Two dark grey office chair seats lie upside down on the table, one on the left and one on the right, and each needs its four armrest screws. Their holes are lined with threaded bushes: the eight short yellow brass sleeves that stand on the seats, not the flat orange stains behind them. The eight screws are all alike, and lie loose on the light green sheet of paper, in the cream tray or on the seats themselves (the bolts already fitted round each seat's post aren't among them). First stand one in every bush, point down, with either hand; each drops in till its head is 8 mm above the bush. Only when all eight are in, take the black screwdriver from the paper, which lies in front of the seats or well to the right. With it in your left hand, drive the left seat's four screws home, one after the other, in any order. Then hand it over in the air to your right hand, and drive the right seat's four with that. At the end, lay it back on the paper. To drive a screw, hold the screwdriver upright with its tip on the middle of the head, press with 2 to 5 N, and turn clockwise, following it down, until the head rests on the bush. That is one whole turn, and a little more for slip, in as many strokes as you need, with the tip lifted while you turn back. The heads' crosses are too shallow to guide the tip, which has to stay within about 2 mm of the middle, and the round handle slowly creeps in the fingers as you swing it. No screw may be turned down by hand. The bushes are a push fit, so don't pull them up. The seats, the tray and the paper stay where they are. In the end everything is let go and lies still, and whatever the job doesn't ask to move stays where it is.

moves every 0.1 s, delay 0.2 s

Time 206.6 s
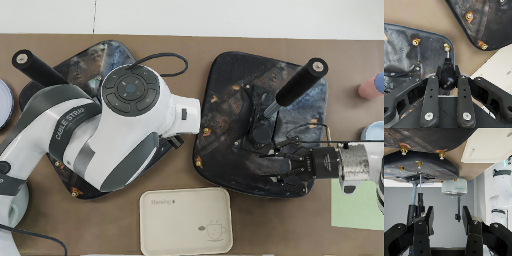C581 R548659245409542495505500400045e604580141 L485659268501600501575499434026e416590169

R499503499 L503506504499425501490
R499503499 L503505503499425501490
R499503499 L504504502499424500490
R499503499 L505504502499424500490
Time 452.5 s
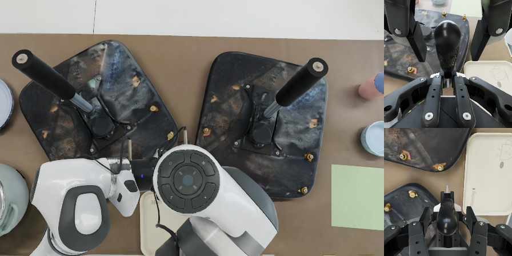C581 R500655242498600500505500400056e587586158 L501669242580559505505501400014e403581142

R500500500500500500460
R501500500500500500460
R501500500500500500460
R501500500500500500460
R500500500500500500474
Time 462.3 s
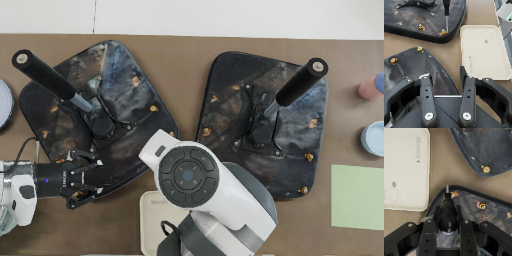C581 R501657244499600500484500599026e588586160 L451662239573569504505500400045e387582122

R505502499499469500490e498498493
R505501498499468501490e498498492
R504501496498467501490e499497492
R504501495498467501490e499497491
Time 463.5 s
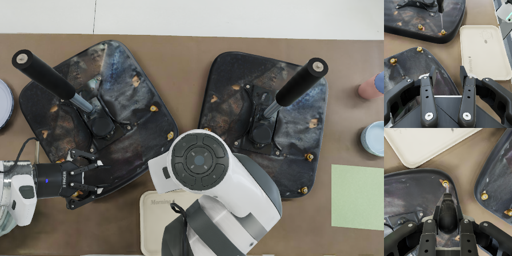C581 R507660249503600500408502540026e586586158 L451662239573569504505500400045e387582122

R501500493497473502490e501497492
R501500493497476502490e501498493
R500499493497479502490e501498493
R499499492498481502490e501498494
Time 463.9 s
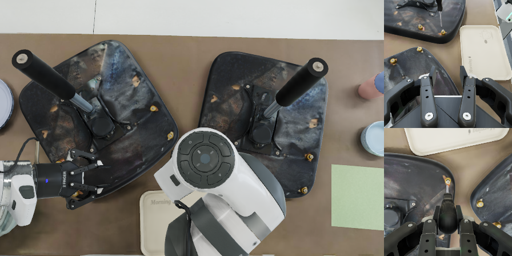C581 R509660250503600501401503511026e585586157 L451662239573569504505500400045e387582122

R499499491498484503490e502497494
R498499490498488503490e502497494
R498499490497492503490e502498494
R497499490497495502490e502498495
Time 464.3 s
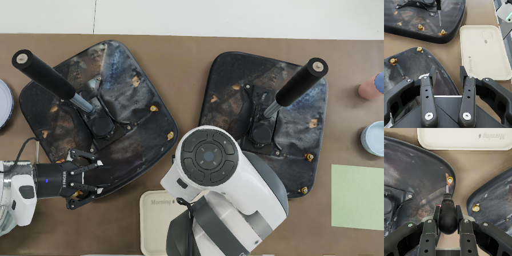C581 R510660250503600501400503493026e585586157 L451662239573569504505500400045e387582122

R496500490497497502490
R496500490497498502490
R496500490497498502490
R497500492
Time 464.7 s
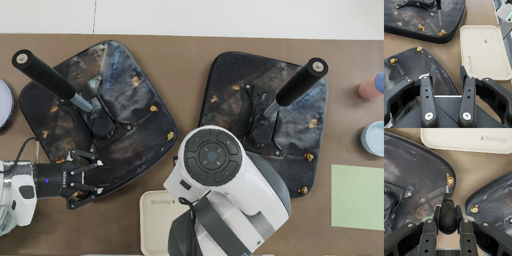C581 R510660250502600501401502488026e585586156 L451662239573569504505500400045e387582122

R499499494
R501499496
R502499497
R502500498
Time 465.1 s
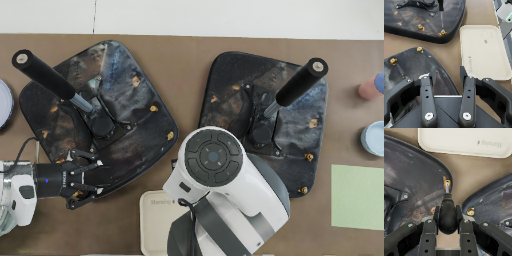C581 R509660248500600499401500486026e585585156 L451662239573569504505500400045e387582122

hold
hold
hold
hold
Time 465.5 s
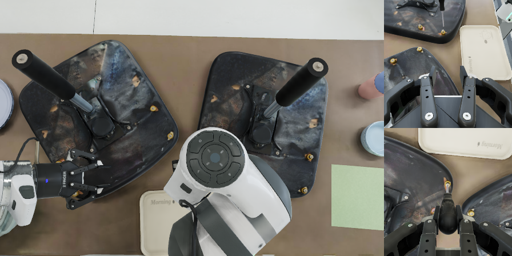C581 R509659248501600499401500486026e586585155 L451662239573569504505500400045e387582122

hold
R499501502
R498501504
R498503504
R498504504
R498506504
R498507504
R498507504
R498507505
R497506505
R497505506
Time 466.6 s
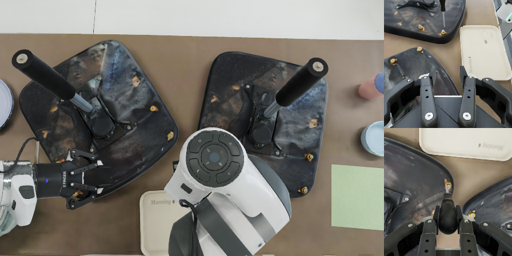C581 R510660247501600498401501486026e586585155 L451662239573568504505500400045e387582122

R496505506
R496505506
R496505506
R496505506
R496504506
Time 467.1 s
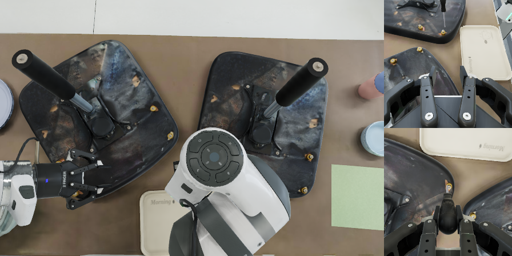C581 R510661247501600498401501486026e586585155 L451662239573568504505500400045e387582122

R497504505
R498503503
R499501502
hold
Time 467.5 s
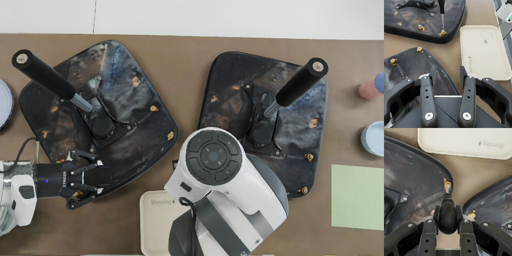C581 R509662248501600499401501486026e585585156 L451662239573568504505500400045e387582122

R500499501
hold
hold
R500500501
hold
hold
hold
R500501501
hold
hold
R500502500
hold
R500502500
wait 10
R500502500
R500502500
R500502500
R500502500
R500502500
R500502500
R500502500
R500502500
R500502499
R500502499
R500502499
R500502499
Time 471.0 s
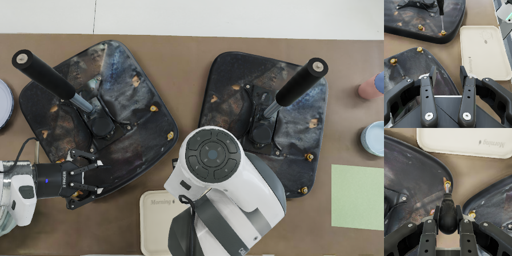C581 R509663249501600499401500486026e585586156 L451662239573568504505500400045e387582122

R500502499
R500502499
R500502499
R500502499
R500502499500502500490e501500499
R501502499500506500490e501500499
R501502499500511500490e501499499
R501502499500518500490e501499499
R501502499500525500490e501499499
R501502499500530500490e501499498
R501502498500534499490e501499498
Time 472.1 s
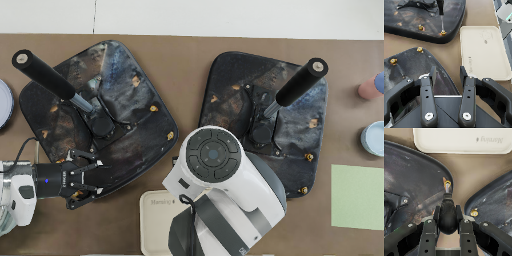C581 R509663249500600499400500496026e585586156 L451662239573568504505500400045e387582122

R502502498500537499490e501499498
R502501498500538499490e501499498
R502501498500538499490e501499498
R503501498500537499490e501499498
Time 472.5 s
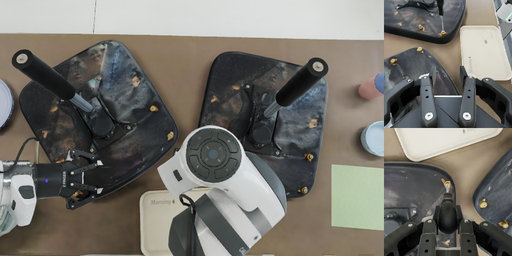C581 R509663249500600499404501529026e585586156 L451662239573568504505500400045e387582122

R503501498500536499490e502499498
R503501498500533499490e502499497
R503500498500528499490e502499497
R502500498500523500490e502499497
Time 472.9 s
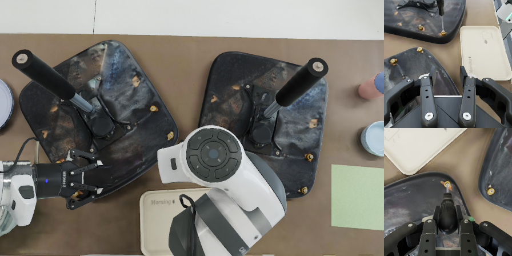C581 R509663249500600499421501561026e585586157 L451662239573568504505500400045e387582122

R502500498500516500490e502499497
R502500498500511500490e502499497
R502500498500507500490
R502500498500505500490
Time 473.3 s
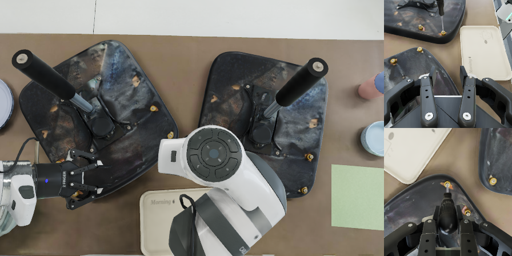C581 R509664249500600498435501576026e585586157 L451662239573568504505500400045e387582122

R502500498500503500490
R502500498500503500490
R502500498
R502500498
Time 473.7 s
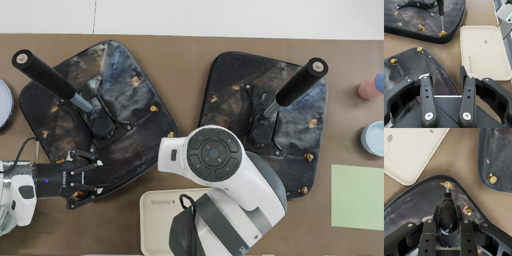C581 R509664249500600498437501578026e585586157 L451662239573568504505500400045e387582122

R502500498
R502500498
R502500498500502500490e502499497
R502500498500506500490e502499497
R502500497500512500490e502499497
R502500497500518500490e502499497
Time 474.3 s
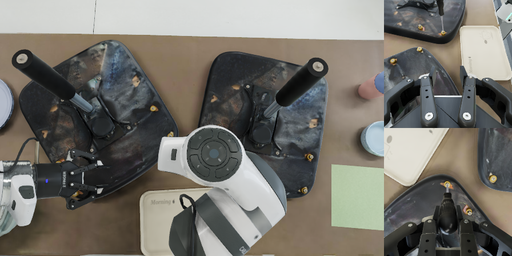C581 R509664249500600498439501579026e585586157 L451662239573568504505500400045e387582122

R502500497500523499490e502499497
R502500497500528499490e502499497
R503500497500532499490e502499497
R503500497500534499490e502499497
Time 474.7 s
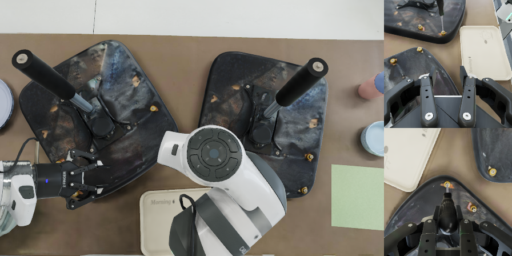C581 R509664249500600498454501589026e585586157 L451662239573568504505500400045e387582122

R503500497500535499490e502499497
R503500497500536499490e502498497
R503500497500535499490e502498497
R503500497500533499490e502498497
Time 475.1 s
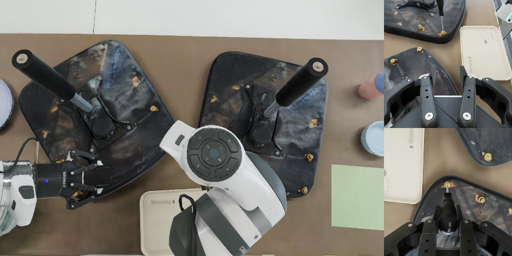C581 R510664249500600498488502599026e585586157 L451662239573568504505500400045e387582122

R503499497500530499490e502498497
R503499497500526500490e502498497
R503499497500521500490e502498497
R503499497500515500490e502498497
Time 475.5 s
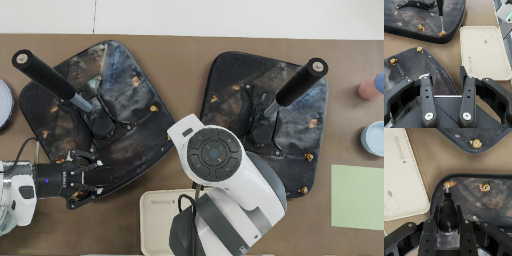C581 R510664249500600498522502598026e585586157 L451662239573568504505500400045e387582122

R502499498500509500490e502498497
R502499498500505500490
R502499498
R502499498
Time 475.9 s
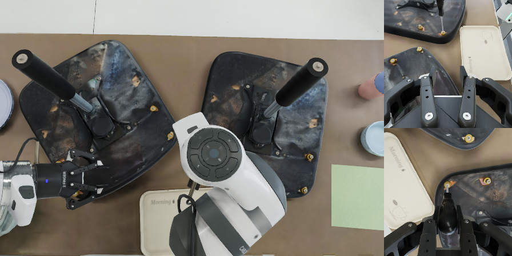C581 R510664249500600498536502593026e585586157 L451662239573568504505500400045e387582122

R502499498
R502499498
R502499497
R502499497
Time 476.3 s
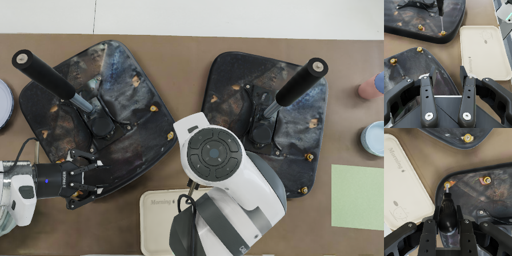C581 R510664249500600498537502593026e585586157 L451662239573568504505500400045e387582122

R502499497
R502499497e502498497
R502499497500505500490e502498497
R502499497500511500490e502498497
R502499497500517500490e502498496
R502499497500523500490e502498496
R502499496500527500490e502498496
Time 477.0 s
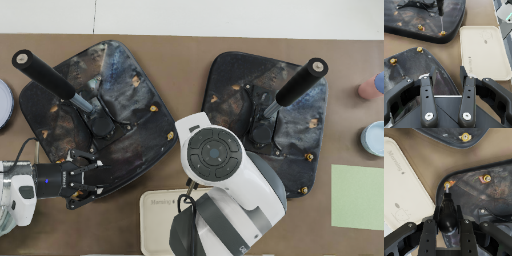C581 R510664249500600498543502590026e585586157 L451662239573568504505500400045e387582122

R502499496500531499490e502498496
R501500495500534499490e502498496
R501500495500535499490e502498496
R501499495500535499490e503498496
